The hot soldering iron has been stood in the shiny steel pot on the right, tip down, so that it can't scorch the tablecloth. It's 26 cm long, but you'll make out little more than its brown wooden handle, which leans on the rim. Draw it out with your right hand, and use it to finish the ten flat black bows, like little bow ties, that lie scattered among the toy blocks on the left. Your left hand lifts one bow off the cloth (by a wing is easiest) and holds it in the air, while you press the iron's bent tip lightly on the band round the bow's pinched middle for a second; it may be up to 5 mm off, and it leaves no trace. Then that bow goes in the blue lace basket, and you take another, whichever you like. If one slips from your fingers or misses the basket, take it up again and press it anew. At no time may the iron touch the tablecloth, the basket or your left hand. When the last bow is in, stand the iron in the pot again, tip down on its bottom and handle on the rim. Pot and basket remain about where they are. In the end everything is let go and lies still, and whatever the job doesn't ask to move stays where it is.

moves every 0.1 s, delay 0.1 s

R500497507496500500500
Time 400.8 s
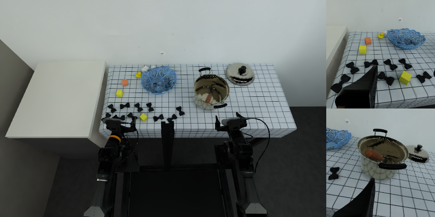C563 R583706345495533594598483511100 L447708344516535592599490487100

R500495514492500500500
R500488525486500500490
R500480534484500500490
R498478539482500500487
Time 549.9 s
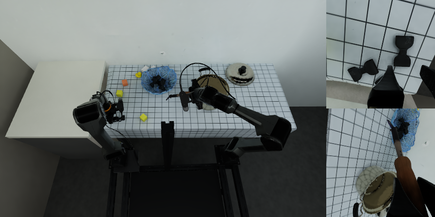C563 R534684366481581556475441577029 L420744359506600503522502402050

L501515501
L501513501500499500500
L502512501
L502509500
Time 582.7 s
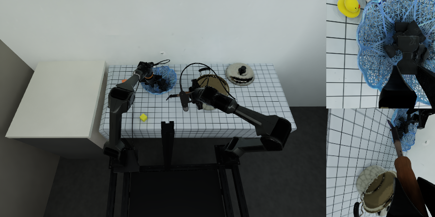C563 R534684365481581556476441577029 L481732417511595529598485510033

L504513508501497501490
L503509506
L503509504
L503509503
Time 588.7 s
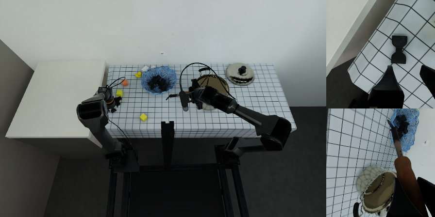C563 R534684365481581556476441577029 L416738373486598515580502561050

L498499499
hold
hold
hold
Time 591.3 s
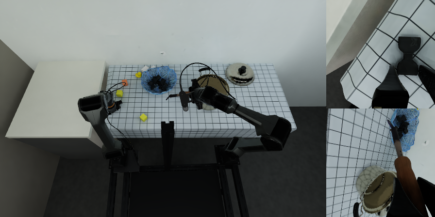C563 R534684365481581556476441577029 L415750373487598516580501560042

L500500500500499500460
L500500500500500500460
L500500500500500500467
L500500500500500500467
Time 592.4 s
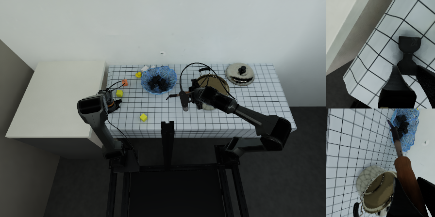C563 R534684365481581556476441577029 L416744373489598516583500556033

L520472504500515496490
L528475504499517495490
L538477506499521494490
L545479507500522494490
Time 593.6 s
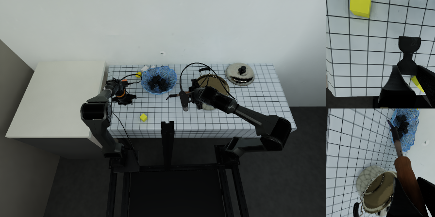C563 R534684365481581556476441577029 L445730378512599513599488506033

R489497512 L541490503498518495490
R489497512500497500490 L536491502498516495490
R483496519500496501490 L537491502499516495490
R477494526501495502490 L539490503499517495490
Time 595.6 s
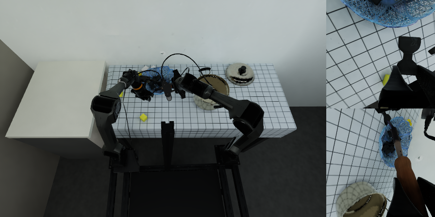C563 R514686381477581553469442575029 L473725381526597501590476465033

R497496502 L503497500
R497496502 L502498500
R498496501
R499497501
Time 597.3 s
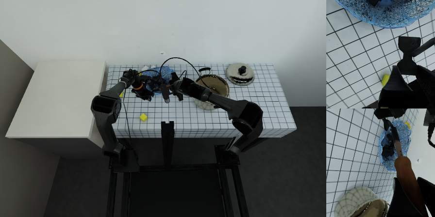C563 R511690380474579555471439574029 L474724381526596501590476464033

R501509498
R501506498
R501506498
R501506498
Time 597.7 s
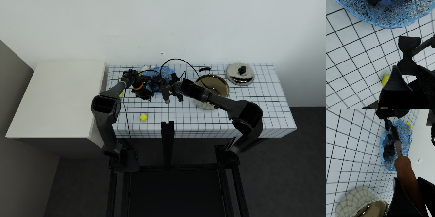C563 R511691380474579555471439574029 L474724381526596501590476464033

R501506498
R501506498
R501504499
R501503499
R501503499
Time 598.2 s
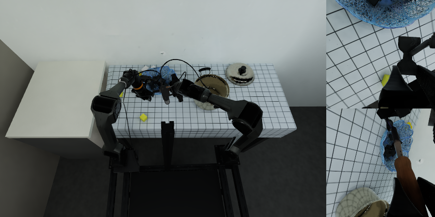C563 R511692380474579555471439574029 L474724381526596500590476464033

R501503499
R501503499
R501503499
R501502499
R501502499
R501502500
R501502500
R501502500
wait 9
R505491501
R510482502
R521478495
R531474488500502501490
R534474485 L499500501
R531477478502504502490 L499500501
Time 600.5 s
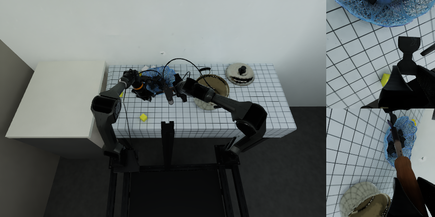C563 R517690377478582553468443575029 L474724380526596500590475464033

R526479473503504504490 L499501501
R525482469503505504490
R525483467503505504490 L505501512502499501490
R525483467503505504490 L511502522504499502490
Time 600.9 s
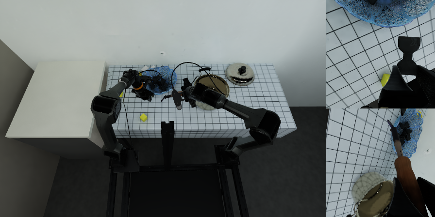C563 R527688368481583553470444577029 L474724381527596500590475463033

R517483478503504505490 L510503520504499502490
R511484486503503505490 L514506525505499504490
R507485492504503505490 L517507530506498505490
R506486492504502504490 L521507537508498505490
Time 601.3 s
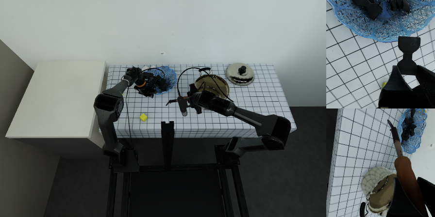C563 R533686360483583553472444578029 L478724388525597506591479463033

R504486495504502504490 L515506527506498504490
R502487499503502505490 L515507527506498504490
R500487501503501505490 L517508531507498505490
R499487502503501505490 L520509537509498506490
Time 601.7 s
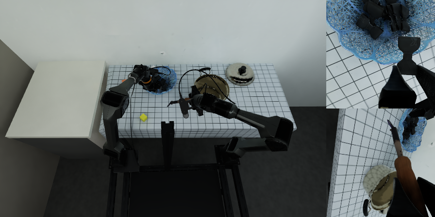C563 R535686358484583554473444578029 L484725399520597515592487463033

R499487502503501505490 L515507527506499505490
R499487502503501505490 L515511527506499504490
R499488502503501504490 L515513528506498504490
R498491502502500503490 L517515528506498504490
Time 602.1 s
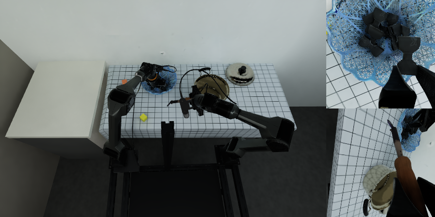C563 R535685358483582555474442578029 L489728409515596523593494464033

R498494502 L512512520504499503490
R498496501 L510512516504499502490
R498498500 L508512515504499502490
L508512514504499502490
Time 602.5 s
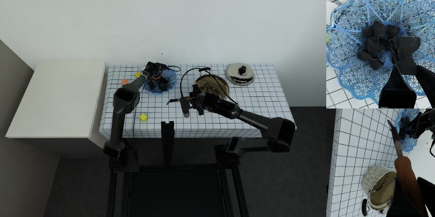C563 R535683358482581556475441577029 L492731415513595527593498464033

L507512512503499502490
L506510510502499502490
L505510507
L505510505
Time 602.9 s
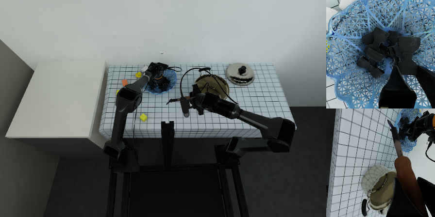C563 R535683358481581556475441577029 L494734418511595530594500465033

L504511504
L504511504
L503509503
L503506502501500501518
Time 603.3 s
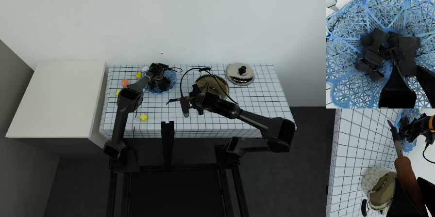C563 R535683358481581556475441577029 L494737419510595530594501465033

L503504502501500501518
L503503502501500501516
L502503501
L502504501
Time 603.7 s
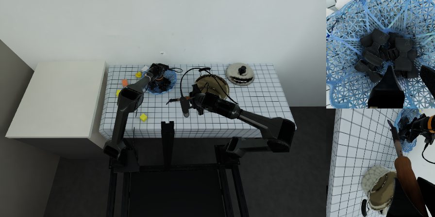C563 R535683358481581556475441577029 L494737419510595530594501465050

L502503501
L501502500
hold
hold
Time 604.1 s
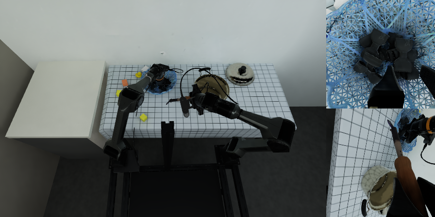C563 R535683358481581556475441577029 L495738419509595530594502465050

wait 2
R502500501501504502490 L495490494501501499500
R504501502501508505490 L491479489
R506501503501512507490 L485471481502501499500
R508503503500514508490 L480466477
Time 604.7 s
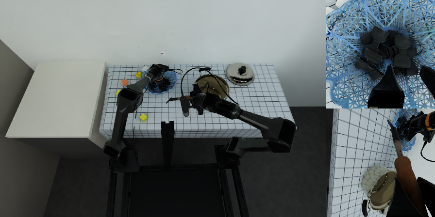C563 R535683359481579558483439578029 L493734416510594531594502465050

R509504504500515508490 L477467474503501499500
R507504503500511505490 L483478483
R506504503501511505490 L480484480502501499500
R507504503501512505490 L476487475
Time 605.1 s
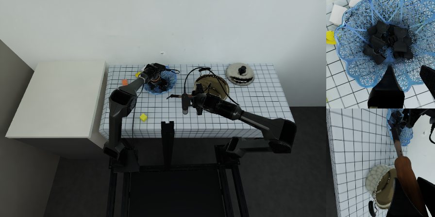C563 R537683359483578560497438579029 L489725410511593534593502463050

R509504503501514507490 L471486468501501499500
R507503502500511505490 L478489477
R508503502500511505490 L479490477502501498500
R509504502500512505490 L477492473502501498500
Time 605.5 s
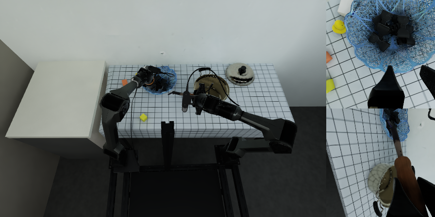C563 R538683360485576563511438578029 L481721401512593535593502462050

R511504503500515506490 L472492467502501498500
R510504502500512505490 L478494475
R510504502500512504490 L479494475502500498500
R512505503500513505490 L477494472
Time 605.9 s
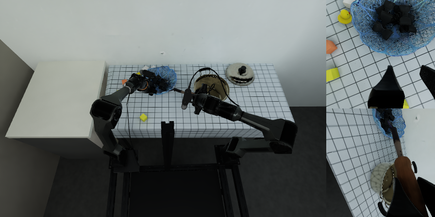C563 R539683361486575565525439575029 L474719392514592537592502461050

R513505503500516506490 L473493466502500498500
R511505502500513504490 L479495475
R512505503500515504490 L479495474502501499500
R514505504501517506490 L477494471
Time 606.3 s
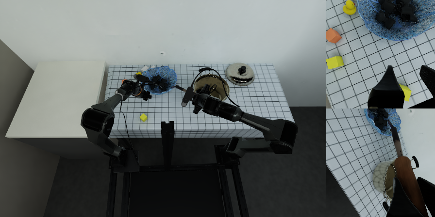C563 R541683362489573567538441571029 L468717383515591539592501461050

R514506503500516505490 L479495474
R515506504500518506490 L483497479501500499500
R516506504500520507490 L485498481
R517507505500523509490 L490499486
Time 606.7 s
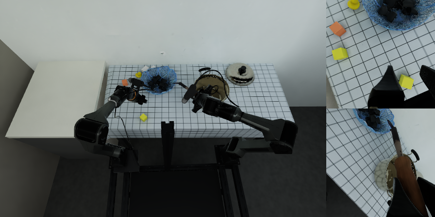C563 R543683363493572569554445563029 L462715376516590541592502460050

R519507505500525510490 L494500492
R519508506500525510490 L497501495
R520508506500525509490 L497502496
R520509506500525509490 L497502496
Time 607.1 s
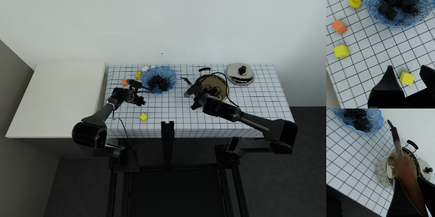C563 R546684364498571571575454548029 L461714374516590541591502460050

R520509506500526508490 L498502496
R520509506500526508490 L498501497
R520509506500526508490 L499501498
R519508507500525509490
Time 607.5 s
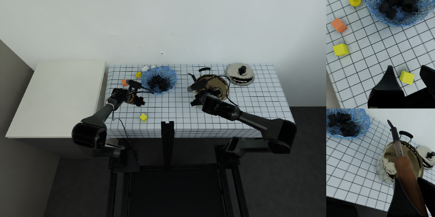C563 R550685365507571570591467524029 L460714374517590541592501460050

R519507507500525509490
R518506506500525509490
R518506505500526510490
R518507504499526510490
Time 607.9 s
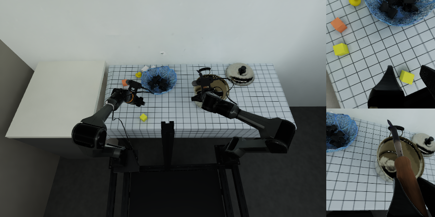C563 R554685368514571569598480501029 L460714374517590541592501460050

R518508504499526510490
R517508504499524509490
R516507503498523508490
R515507502498519506490
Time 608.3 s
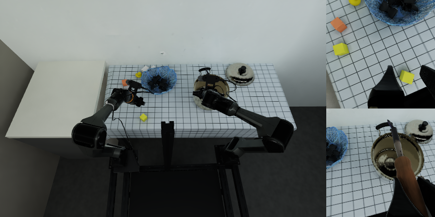C563 R557686369520573565597494477029 L460714374517590541592501460050

R514507501498518505490
R514507501498517505490
R513507501498516504490
R512507500498514503490
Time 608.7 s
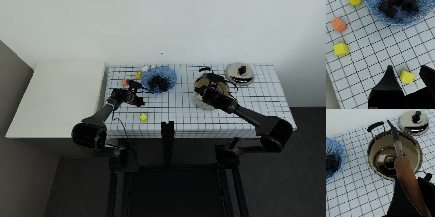C563 R559687370523575562592503462029 L460714374517590541592501460050

R510506499498510500490
R508506499498506498490
R507506498497504497490
R507506498497504497490
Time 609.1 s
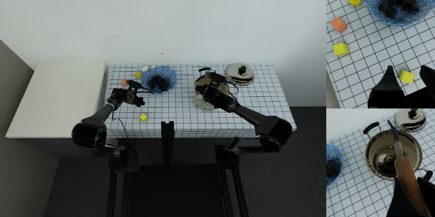C563 R560687371524576561590506457029 L460714374517590541592501460050

R507506498497504496490
R506504499498503497490
R504502499499502498490
R503501500
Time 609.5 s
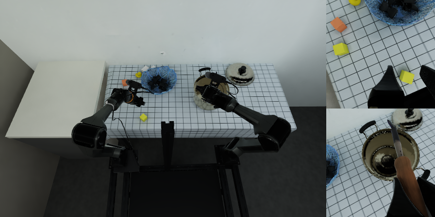C563 R561688370527577558589503455029 L460714374517590541592501460050

hold
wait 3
R502510503497500501490
R504520506494500503490
R504532510490499505490
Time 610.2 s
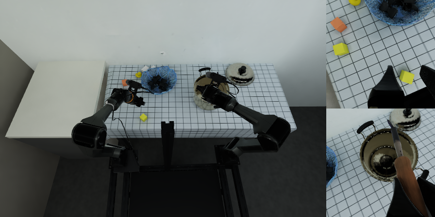C563 R564690371529578555587501451029 L460714374517590541592501460050

R502541513487497507490
R498534511489496506490
R498535511489496507490
R499536512489497508490
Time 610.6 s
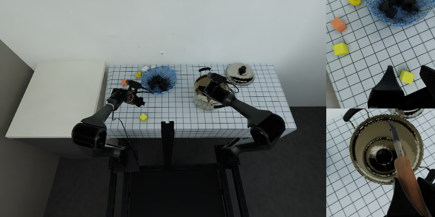C563 R566700374526585545587499451029 L460714374517590541592501460050

R499532511491497507490
R498530510492497507490
R497526509493497507490
R497523508494498507490
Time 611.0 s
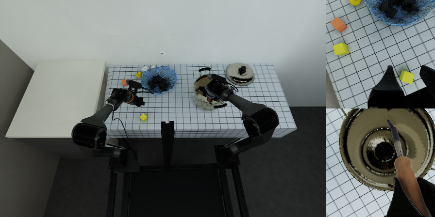C563 R567711377521591535587498451029 L460714374517590541592501460050

R496520507496498505490
R495516507499498504490
R495513506500498504490
R495508504501498504490
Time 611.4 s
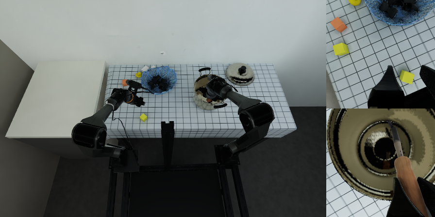C563 R568718379518594529587498452029 L460714374517590541592501460050

R495507503501498503490
R495508503501499503490
R495509503
R496508503
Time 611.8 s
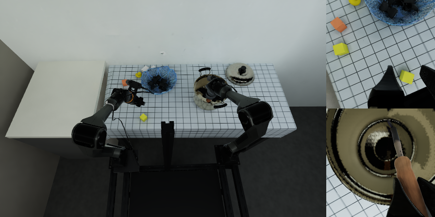C563 R568720379518594529588498452029 L460714374517590541592501460050

R496507503
R496506503
R496504502
R496502502
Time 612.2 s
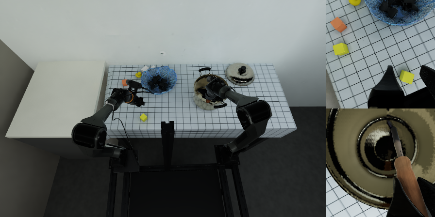C563 R568722380517594529588499452029 L460714374517590541592501460050

R496501502
R496501502
R496501502
R497500501
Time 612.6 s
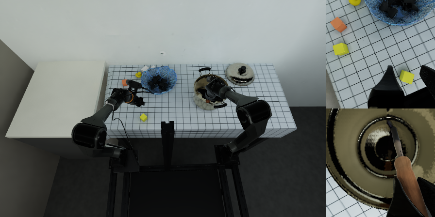C563 R568722380516594529588500452029 L460714374517590541592501460050

R498500501
hold
hold
hold
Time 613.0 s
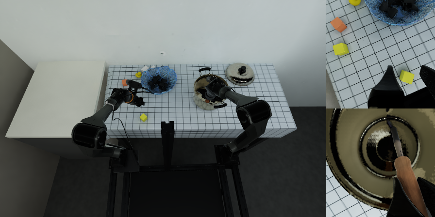C563 R567722380515594530588501453029 L460714374517590541592501460050

hold
R500500499500500500527
R500500499500500500527
R500500500500500500522
hold
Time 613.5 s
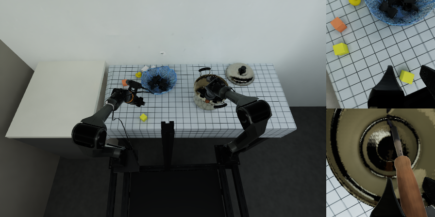C563 R567722380515594530588501453053 L460714374517590541592501460050

hold
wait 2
R499489496
R497478493
R495462489
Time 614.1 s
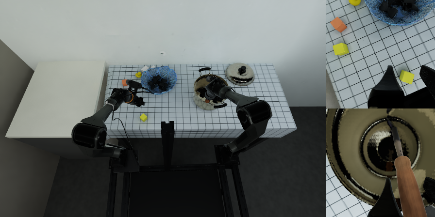C563 R567720380515594531588502452054 L460714374517590541592501460050

R493452485
R492450484
R493452483
R495463486498499499505
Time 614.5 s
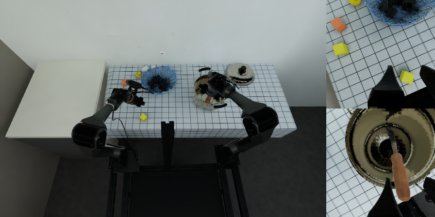C563 R565706378515593532588503452054 L460714374517590541592501460050

R496473488498499499505
R497486492
R498493495
R498497497
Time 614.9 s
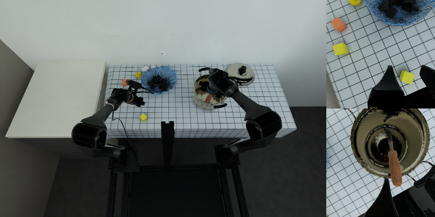C563 R564698375516594531587501452059 L460714374517590541592501460050

R498498497
R498498498
R498498498
R498498498
R499499498
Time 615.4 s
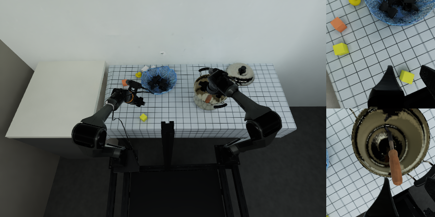C563 R564697375515594531588501452059 L460714374517590541592501460050

hold
hold
hold
hold
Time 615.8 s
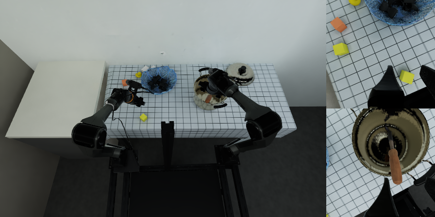C563 R564697374515594531588501453059 L460714374517590541592501460050

hold
hold
hold
hold
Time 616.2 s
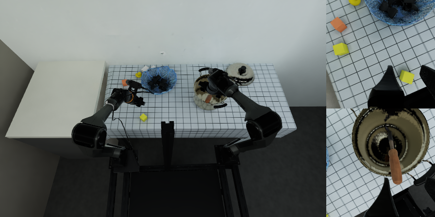C563 R564697374515594531588501453059 L460714374517590541592501460050

hold
hold
hold
hold
